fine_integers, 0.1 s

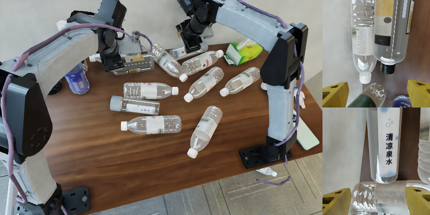R 478 -160 113, 37 2 -93, -91 -21 -36, 59. L 425 125 146, 51 -13 -85, -86 -11 -49, 62. Camera -59 136 671, 42 -21 -88, -24 -96 12
47770,-16015,11258,-22339,17914,-4037,5943,42458,12463,14607,-20489,19033,-6897,6203

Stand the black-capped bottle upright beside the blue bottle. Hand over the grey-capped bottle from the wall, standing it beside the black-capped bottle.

47834,-16598,10169,-22471,18227,-4322,5810,41668,13886,12268,-20384,20076,-5248,6242
